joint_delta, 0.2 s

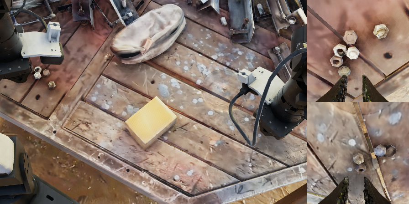R joints 19 118 85 -58 0 -52, 353 -107 34, -3 -2 -100, 94 -34 -2, 22. L joints 38 93 49 -49 0 80, 186 377 25, -4 -3 -100, -68 -73 5, 21. Camera 1 3 696, 38 16 -91, 51 -86 7

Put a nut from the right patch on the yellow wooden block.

R500513482544497495499 L495513491543497510499
